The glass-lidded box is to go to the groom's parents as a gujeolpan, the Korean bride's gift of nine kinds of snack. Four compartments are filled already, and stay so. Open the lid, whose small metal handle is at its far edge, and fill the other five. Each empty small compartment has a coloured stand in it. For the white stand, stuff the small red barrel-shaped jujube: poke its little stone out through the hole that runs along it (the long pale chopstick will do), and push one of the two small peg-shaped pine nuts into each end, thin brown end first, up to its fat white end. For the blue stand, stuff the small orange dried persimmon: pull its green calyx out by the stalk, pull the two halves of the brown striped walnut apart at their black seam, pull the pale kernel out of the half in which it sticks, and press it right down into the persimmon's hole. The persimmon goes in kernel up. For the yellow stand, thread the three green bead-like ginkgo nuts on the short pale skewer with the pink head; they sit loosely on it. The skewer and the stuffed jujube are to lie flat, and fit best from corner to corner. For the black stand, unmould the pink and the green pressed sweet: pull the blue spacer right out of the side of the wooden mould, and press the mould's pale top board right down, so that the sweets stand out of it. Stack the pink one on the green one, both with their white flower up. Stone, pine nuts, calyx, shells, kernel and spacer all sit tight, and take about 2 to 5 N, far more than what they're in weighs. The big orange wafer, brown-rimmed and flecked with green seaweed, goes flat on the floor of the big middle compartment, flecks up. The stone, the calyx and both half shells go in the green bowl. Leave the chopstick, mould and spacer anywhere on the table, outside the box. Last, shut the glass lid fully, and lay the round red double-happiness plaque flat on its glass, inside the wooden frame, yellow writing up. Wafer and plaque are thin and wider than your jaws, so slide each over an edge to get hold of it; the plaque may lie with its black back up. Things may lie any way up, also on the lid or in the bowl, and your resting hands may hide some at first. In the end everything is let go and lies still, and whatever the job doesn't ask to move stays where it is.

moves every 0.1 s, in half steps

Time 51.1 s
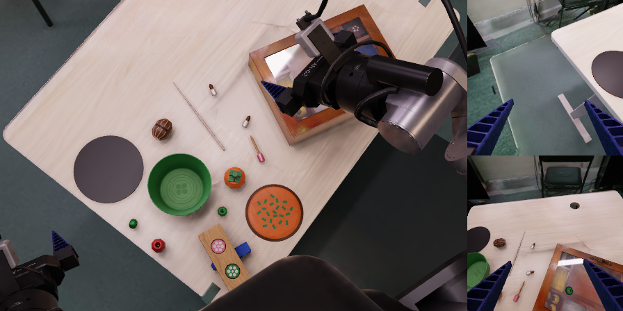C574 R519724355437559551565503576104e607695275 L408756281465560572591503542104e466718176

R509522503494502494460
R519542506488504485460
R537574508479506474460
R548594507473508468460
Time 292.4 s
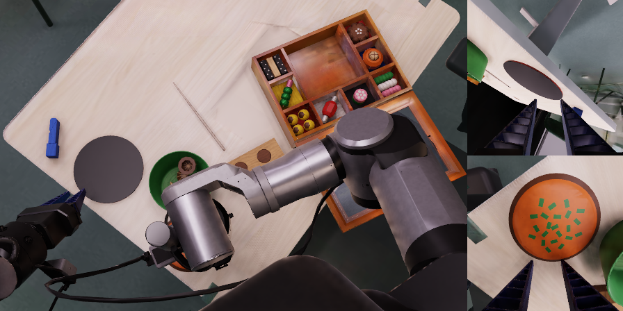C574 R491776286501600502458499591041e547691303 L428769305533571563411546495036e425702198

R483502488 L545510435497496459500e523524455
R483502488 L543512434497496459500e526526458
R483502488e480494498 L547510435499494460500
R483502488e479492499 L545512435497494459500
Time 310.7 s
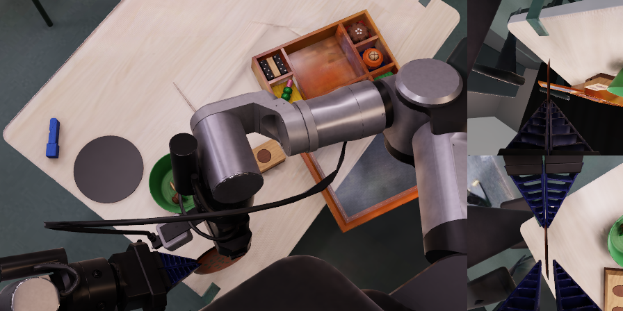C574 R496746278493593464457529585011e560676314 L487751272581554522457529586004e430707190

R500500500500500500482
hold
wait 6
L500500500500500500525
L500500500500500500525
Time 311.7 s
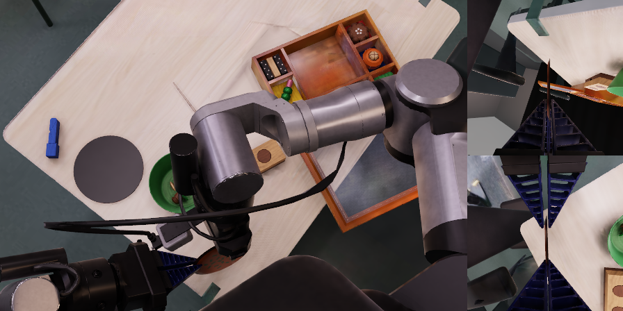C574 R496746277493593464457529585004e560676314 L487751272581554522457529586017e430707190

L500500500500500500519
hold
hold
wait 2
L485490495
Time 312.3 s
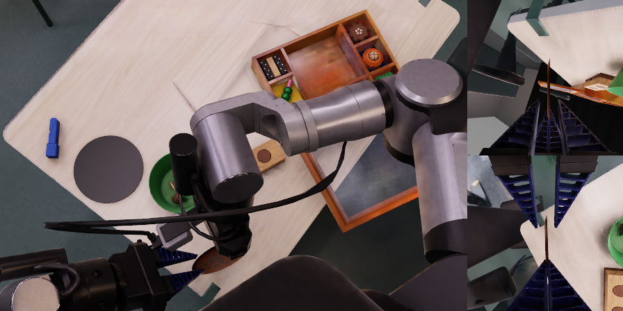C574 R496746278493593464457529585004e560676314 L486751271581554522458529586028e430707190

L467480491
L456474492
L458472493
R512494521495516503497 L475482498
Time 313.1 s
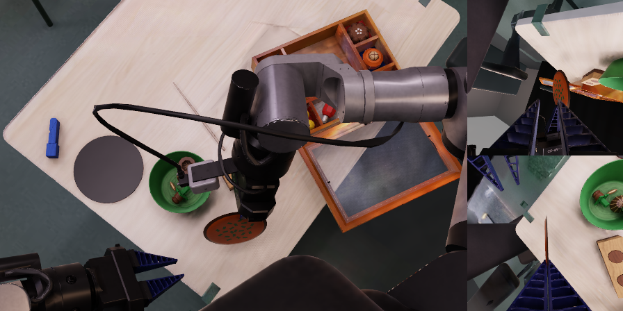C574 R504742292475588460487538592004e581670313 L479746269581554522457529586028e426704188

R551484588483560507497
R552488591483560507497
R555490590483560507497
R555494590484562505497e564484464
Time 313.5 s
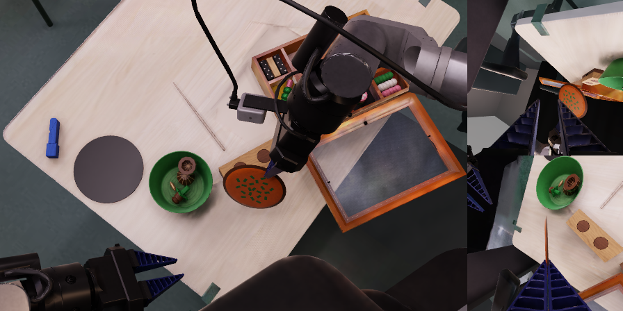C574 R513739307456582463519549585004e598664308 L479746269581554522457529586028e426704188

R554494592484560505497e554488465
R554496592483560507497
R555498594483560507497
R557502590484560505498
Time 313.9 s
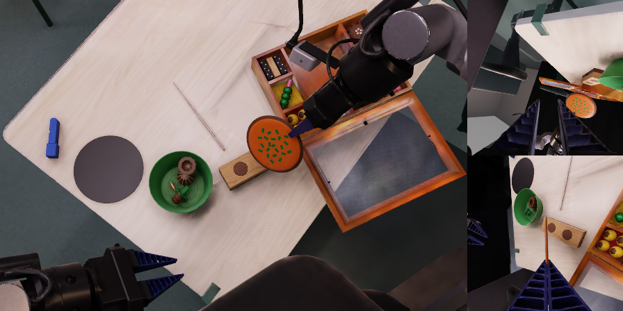C574 R524738328437575478552561560004e607662301 L478746269581554522457529586028e426704188

R556504592484560505498
R558506593483560507498
R558508593483562507498
R557512590481562506497
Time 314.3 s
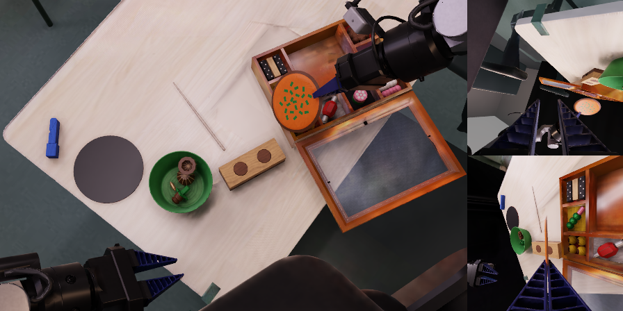C574 R535739347428570498567570524004e611662298 L478746269581554522457529586028e426704188

R555512590481560506498
R557514590484560505497
R557516590484558505497e498528493
R547516574485550506498e495530496
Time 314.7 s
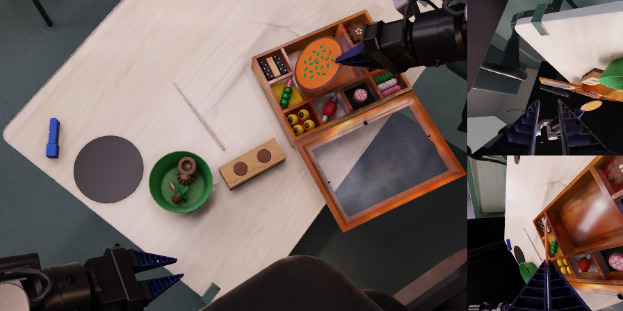C574 R547742365429568520567573486004e611666296 L478746269581554522457529586028e426704188

R538514563490542505497
R520506534495522503497
R505502510
hold
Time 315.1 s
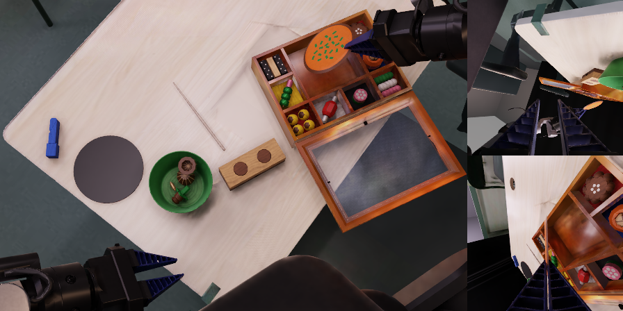C574 R550743371432568527563574475004e610669296 L478746269581554522457529586028e426704188

hold
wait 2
R498516499
R500532500
R500544500
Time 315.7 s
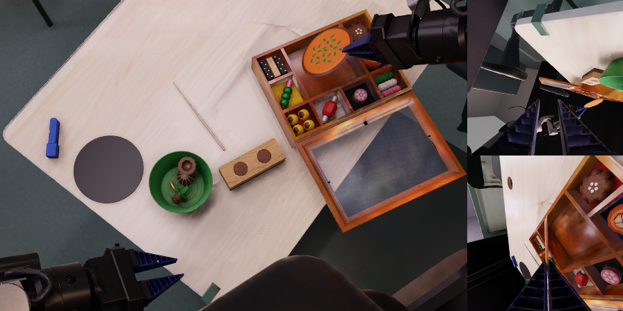C574 R550748371431567527563574475004e608672296 L478746269581554522457529586028e426704188

R501544503
R500544500
R501544503
R494530504
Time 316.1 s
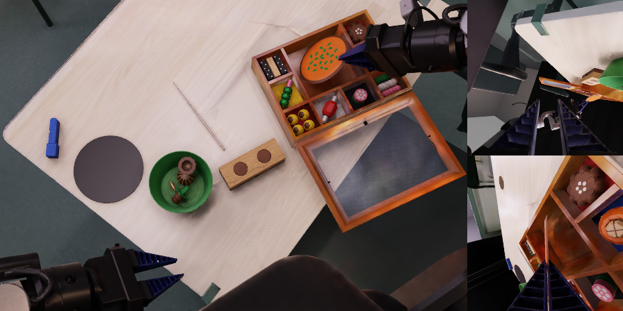C574 R550756371431567527563574475004e604677298 L478746269581554522457529586028e426704188

R490518505
R487510506
R487510506
R487504508502500501523
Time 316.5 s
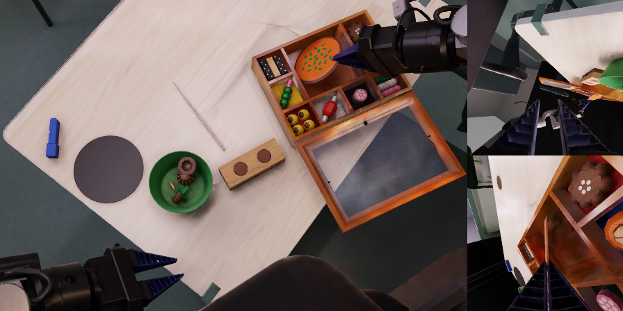C574 R547758372431567527562574475006e601679299 L478746269581554522457529586028e426704188

R485502508502500501523
R490498505499500497517
R492494504497500495500
R499500502495498484500
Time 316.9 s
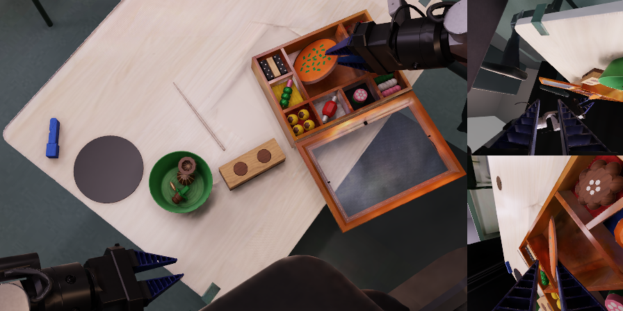C574 R545758373432568527563573474026e600679300 L478746269581554522457529586028e426704188

R508510496492498474500
R510512495490498472500
R513518492489498471500
R513520494491498470500
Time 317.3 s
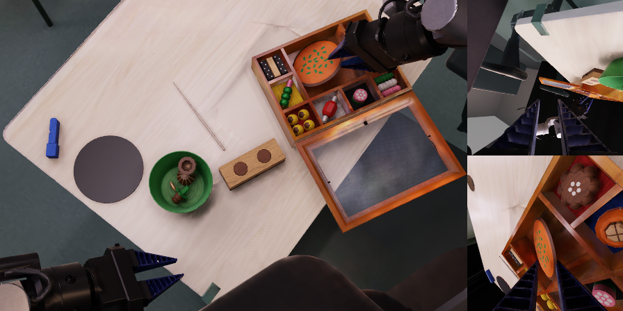C574 R548762372449584520578554468026e598673304 L478746269581554522457529586028e426704188

R513522494491498470500
R513524494490498473500
R513526494490498473500
R516508495492500479500
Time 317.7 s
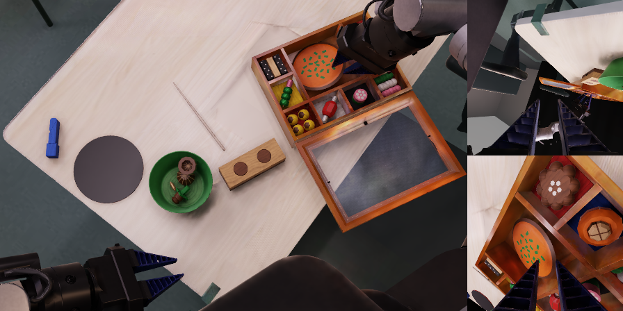C574 R551767370465593514586538465026e593671308 L478746269581554522457529586028e426704188

R514486496494500485500
R513464498498498493500
R509452497
R508444496
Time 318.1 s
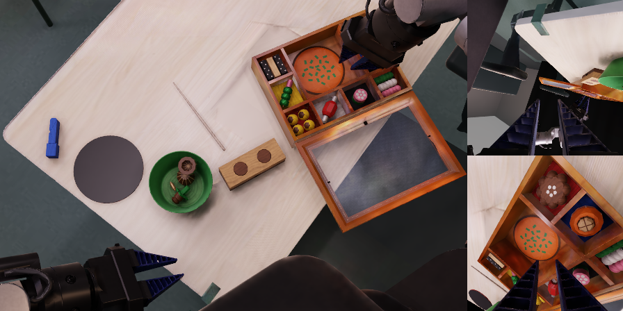C574 R554759370471595512588531465026e595665309 L478746269581554522457529586028e426704188

R506444496
R501466498
R498488499
hold
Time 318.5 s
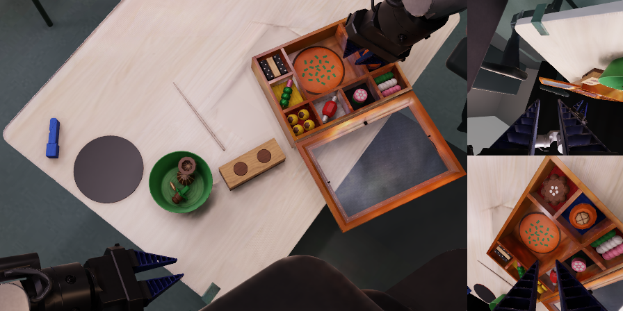C574 R555754369471595512588531465026e598662308 L478746269581554522457529586028e426704188

Re503508497
Re503508497
hold
hold
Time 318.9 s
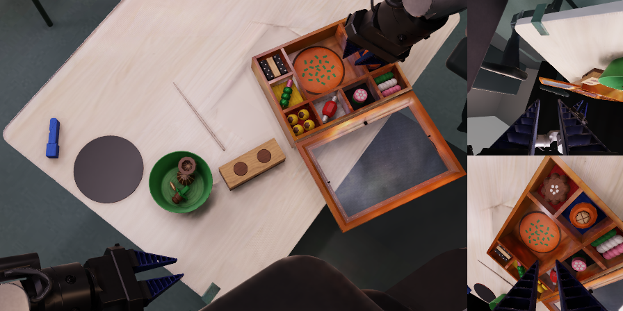C574 R554754369471595511588531465026e598662308 L478746269581554522457529586028e426704188

hold
hold
hold
hold
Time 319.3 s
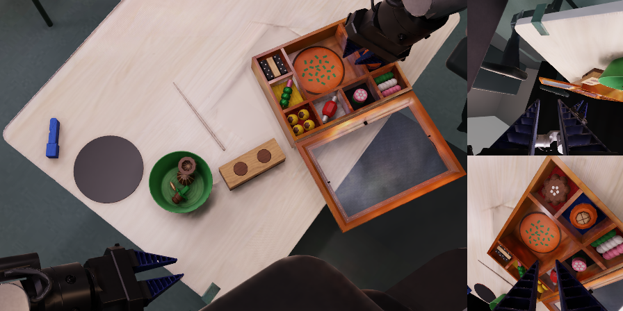C574 R554753369471595512588531465026e598662308 L478746269581554522457529586028e426704188

hold
hold
R503482478492494510500
R504464457485488520500
R514444433478486535509
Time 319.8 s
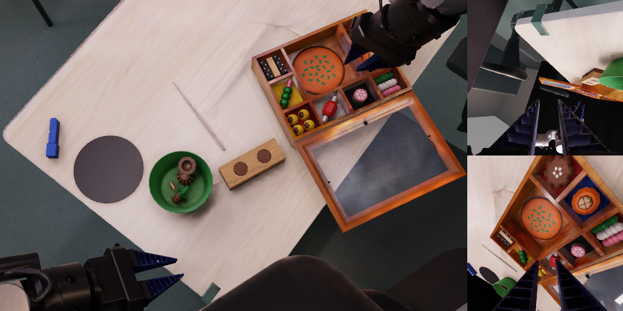C574 R554748362459591502587539469027e601662306 L478746269581554522457529586028e426704188

R513434410474484548509
R527440399475492555505
R529448398480500561500
R548470398489514559500
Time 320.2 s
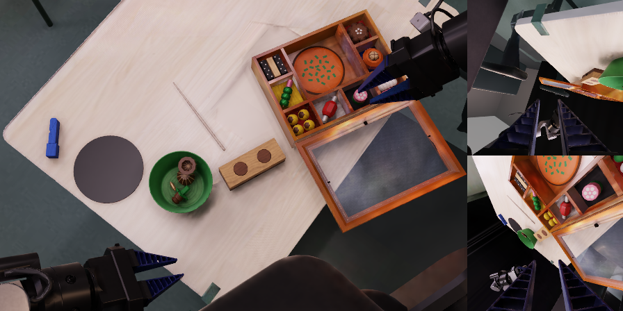C574 R557736341425565487565568466034e611663296 L478746269581554522457529586028e426704188

R557484403496526558500
R574512398505538548500
R579530400512546540500e562554344
R586550398517550525500e544560323
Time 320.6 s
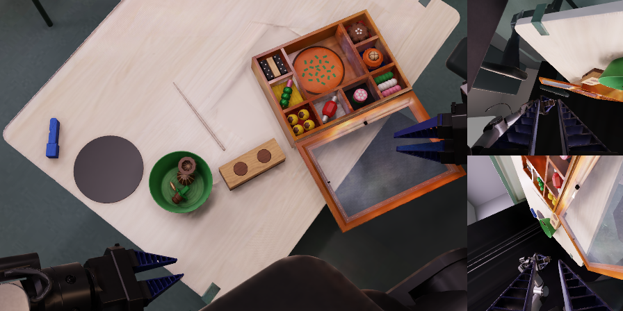C574 R571739321408536513528587459034e624670270 L478746269581554522457529586028e426704188

R584552410525554514500
R578560412524550504500
R572568410523546495500
R547568440515536492500e461554394
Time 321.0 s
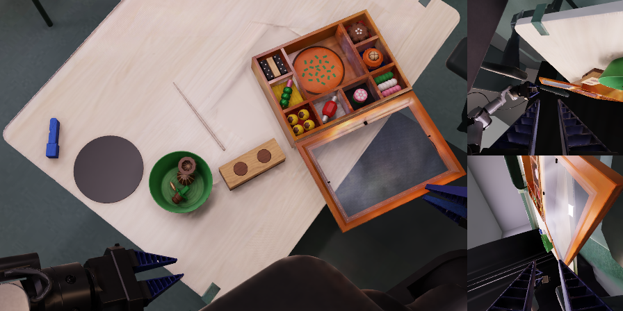C574 R585752303417529547515593468034e624680242 L478746269581554522457529586028e426704188

R525566464509526492500e455558432
R499550504509514497500
R482550515
R482528515
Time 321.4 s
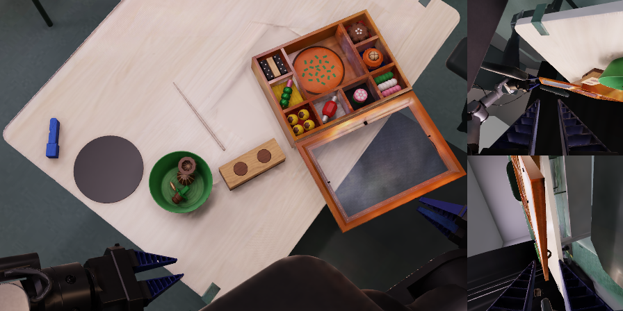C574 R584762302422529556514595471034e617689236 L478746269581554522457529586028e426704188

R495510503
hold
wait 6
R486506510
R472514520501498498500
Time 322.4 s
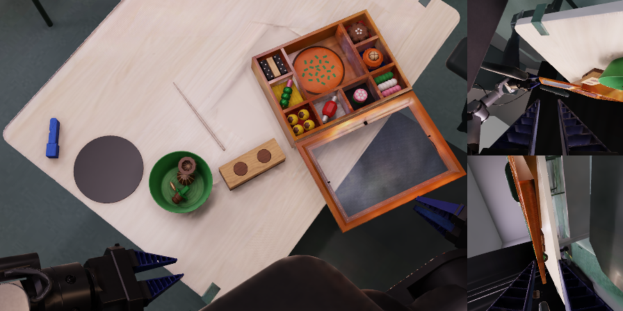C574 R583764303423530556515594470034e617690237 L478746269581554522457529586028e426704188

R463512524
R465508524
R479494514
R488476504
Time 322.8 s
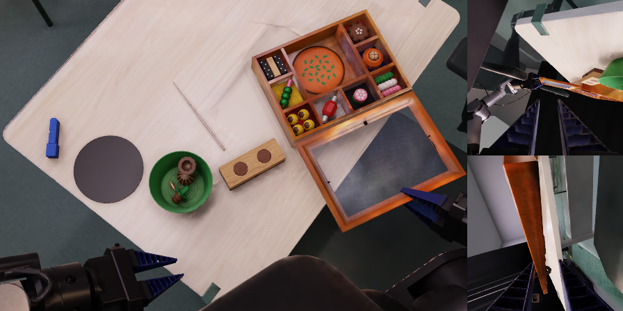C574 R578764307422530555515594470035e616690237 L478746269581554522457529586028e426704188

R498462499
R499456504
R497442508
R494426513
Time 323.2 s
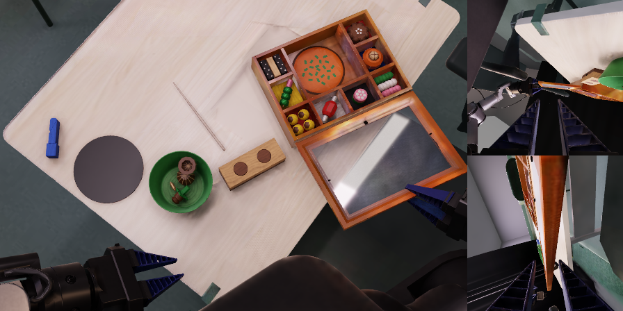C574 R578755307422530555515594470035e620683233 L478746269581554522457529586028e426704188

R489418520
R488420523e512458477
R484424530e508468482
R482426536506500502500
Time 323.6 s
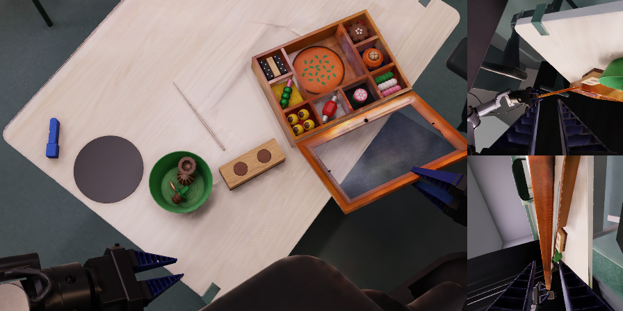C574 R576740312422530555515594470035e622676229 L478746269581554522457529586028e426704188

R482434536518500508500
R482440534529500514500
R482448534532500517500
R484452537534500518500
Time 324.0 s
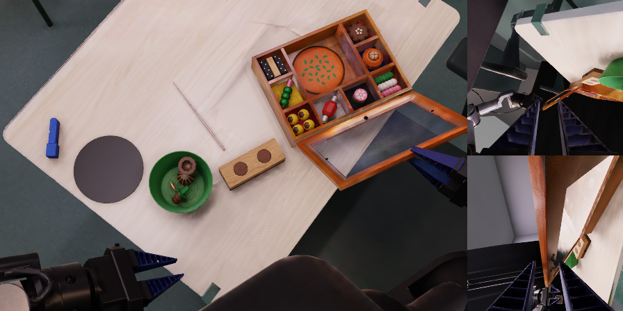C574 R572729318420512559506599489035e620681229 L478746269581554522457529586028e426704188

R485456539534500518500e465566516
R484458541534502518500e463568524
R484462543534502518500
R483466545534502518500
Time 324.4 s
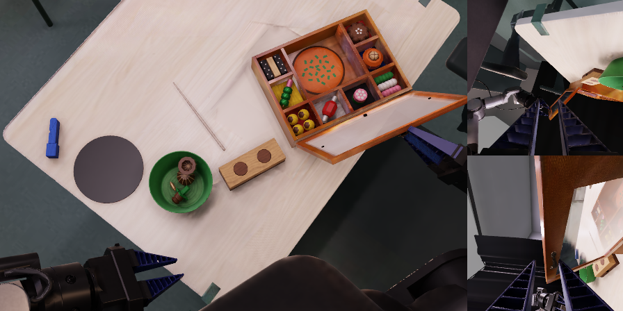C574 R569721326420488559495599513035e614693234 L478746269581554522457529586028e426704188

R485480539527500513495
R488492530518500510495
R493498521511502506495e474530527
R495498515509502505495e477524520
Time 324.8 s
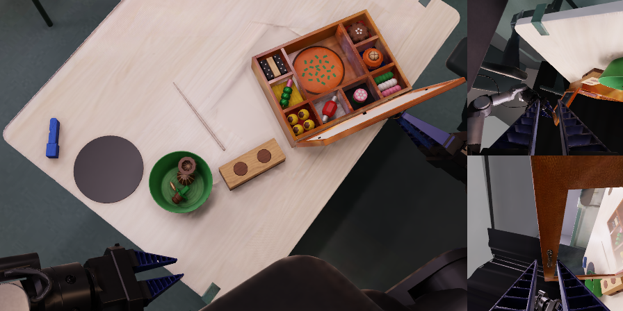C574 R566720330421477557489596524030e609700241 L478746269581554522457529586028e426704188

R496496513507500504495
R496496513505500504495
R494498513506500502495
R494498513506500502495
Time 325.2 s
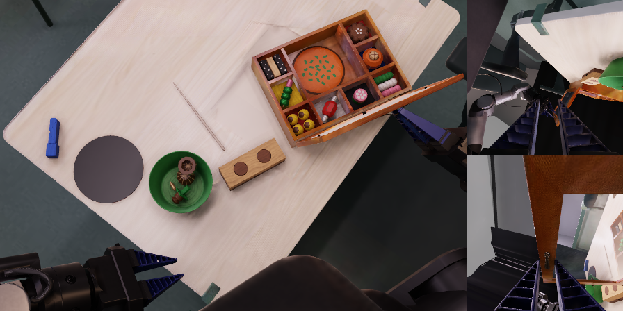C574 R565720333422473556488595528023e607702244 L478746269581554522457529586028e426704188

R494498513503500503495
R496498507501500503495
R497500503502500501495
R499500502500500500495
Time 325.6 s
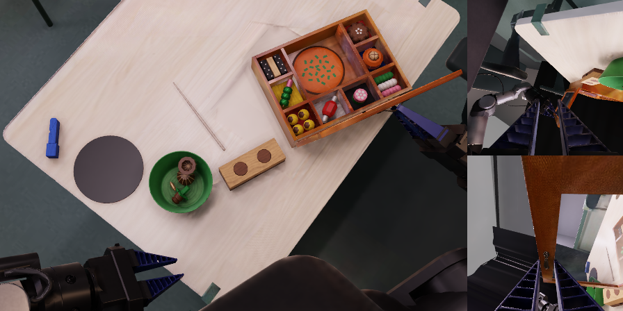C574 R565720334422471556486594530022e606703246 L478746269581554522457529586028e426704188

R499500502500500500508
hold
hold
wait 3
R500496500
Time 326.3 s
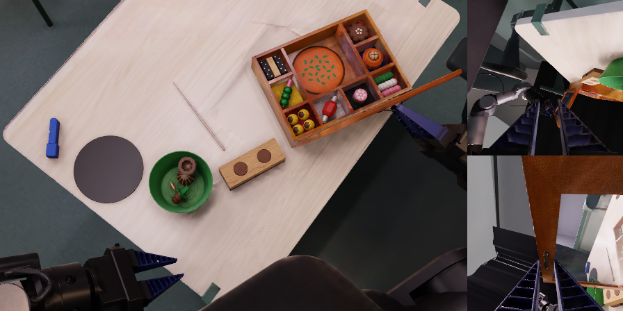C574 R565720334422471556486594530022e606703246 L478746269581554522457529586028e426704188

R500492500
R501488498
R501486498
R501486498
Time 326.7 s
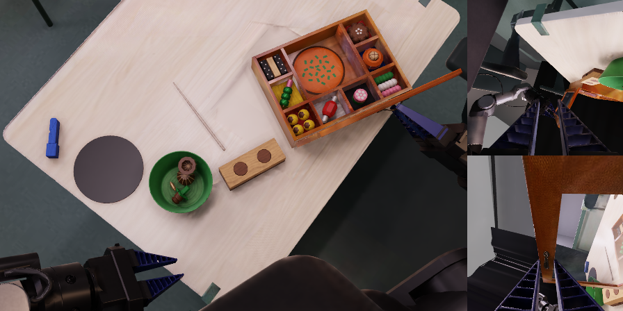C574 R565720334422473557488595529022e606702245 L478746269581554522457529586028e426704188

R501486498
R501486498
R500486500
R500486500
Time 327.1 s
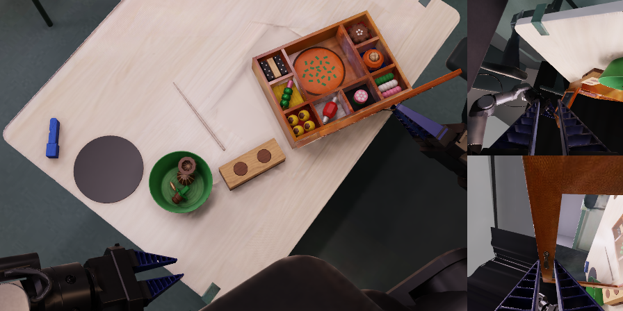C574 R565719334422473556488595529022e607702245 L478746269581554522457529586028e426704188

R501488498
R503490499
R502492501
R502496501
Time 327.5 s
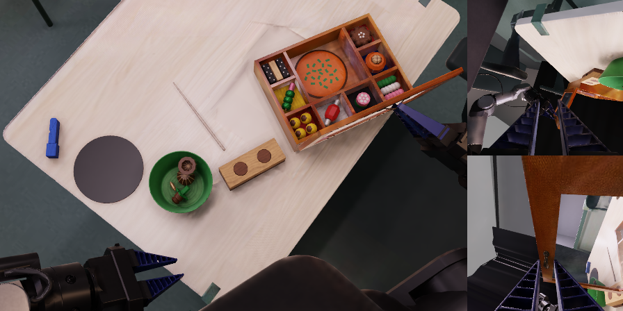C574 R565718334422472556487595530022e607702245 L478746269581554522457529586028e426704188

hold
hold
hold
R500496500
R500492500
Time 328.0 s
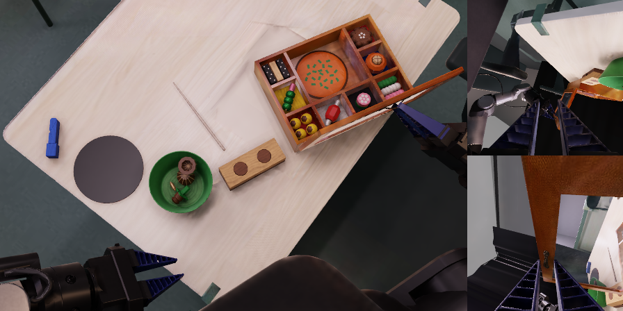C574 R565718334422471556486594530022e607702245 L478746269581554522457529586028e426704188

R500490500
R500490500
R500494500
hold
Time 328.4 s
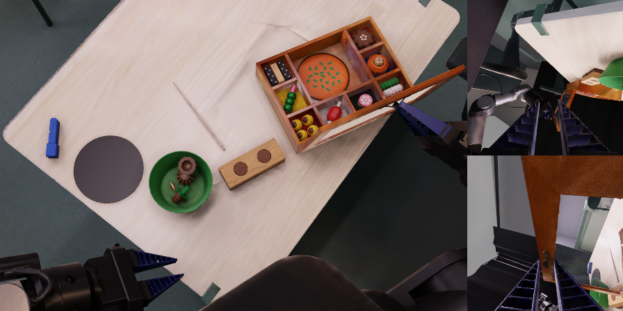C574 R565716334422471556486594530022e607702244 L478746269581554522457529586028e426704188

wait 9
R500504500
R500508500
R500512500
R498514499
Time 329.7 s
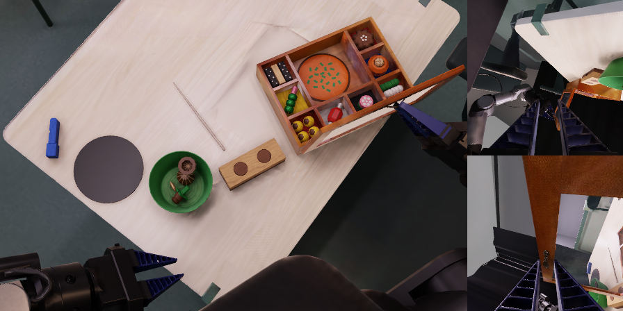C574 R565717334423471556486594530022e607702245 L478746269581554522457529586028e426704188

R498514499
R498514499
R498514499
R496514499
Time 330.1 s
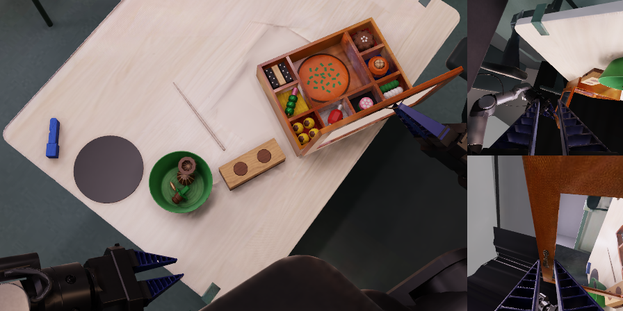C574 R565719334423470556486594530021e606703246 L478746269581554522457529586028e426704188

R496512499
R496510499
R496510499
R496510499
R496510499
R498510499
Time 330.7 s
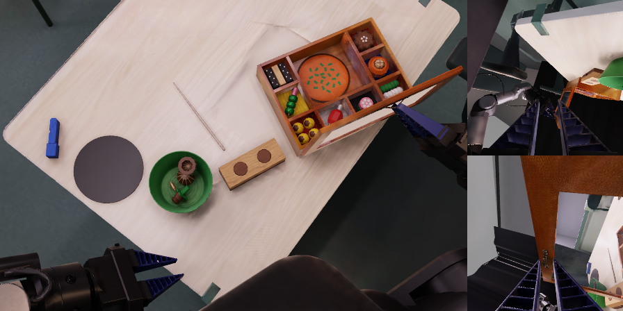C574 R565719334423470556486594531020e606703247 L478746269581554522457529586028e426704188

R499510497
R499506497
R500504500
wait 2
R503504492
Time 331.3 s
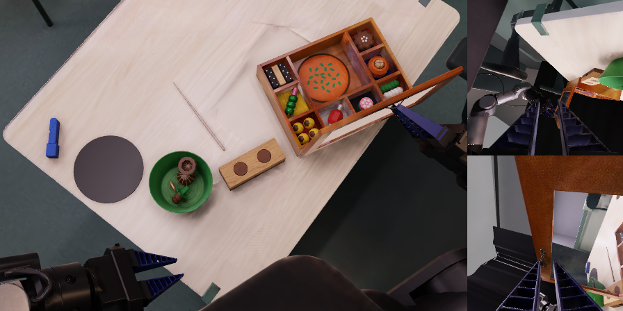C574 R565720334422471556486594530020e606703247 L478746269581554522457529586028e426704188

R506506487496500499500
R508508484
R508508484495500496500
R508508484495500496500
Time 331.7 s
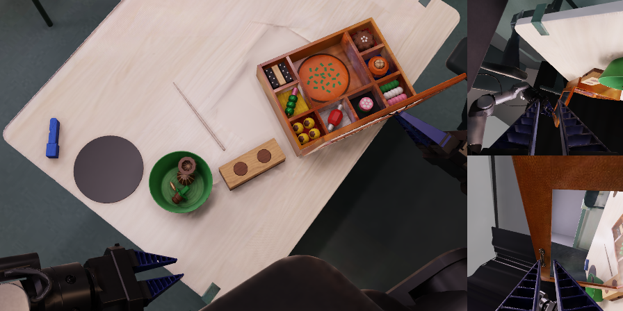C574 R566721331422473556487595528020e607702244 L478746269581554522457529586028e426704188

R508508484
R508508484496500499500
R508510484494500498500
R508510484494500498500
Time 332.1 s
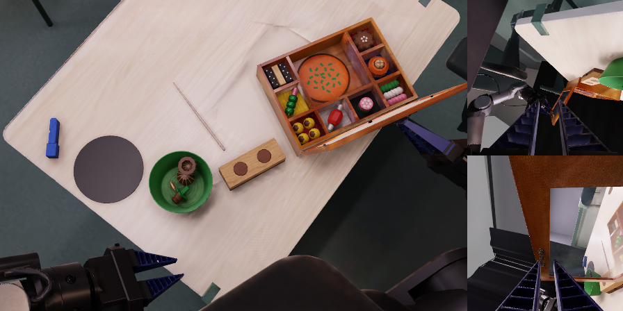C574 R568722328422475557488596525020e608701241 L478746269581554522457529586028e426704188

R507508485
R503506491
R503506492497500497500
R505506491
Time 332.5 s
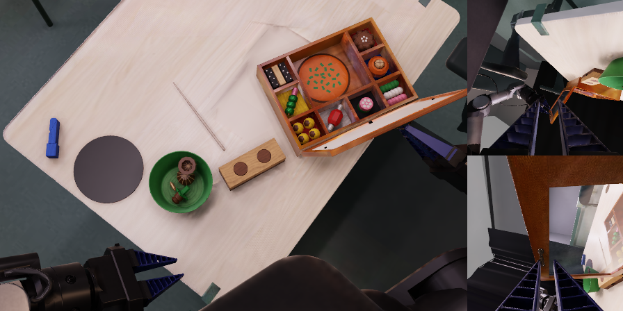C574 R568723326421477557489596524020e608700240 L478746269581554522457529586028e426704188

R506506489
R503502492
R501498496
R501494498
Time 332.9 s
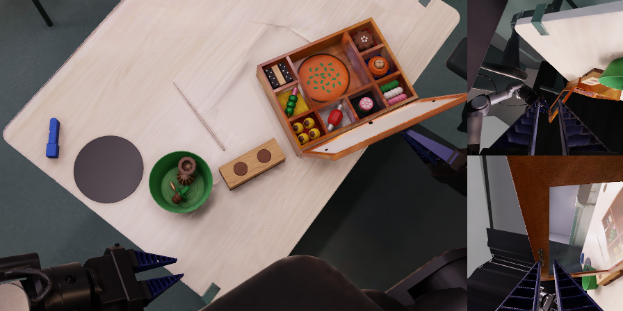C574 R569723325421478557490597523020e609699238 L478746269581554522457529586028e426704188

R501490498
R503492499500500500508
R502494501
hold
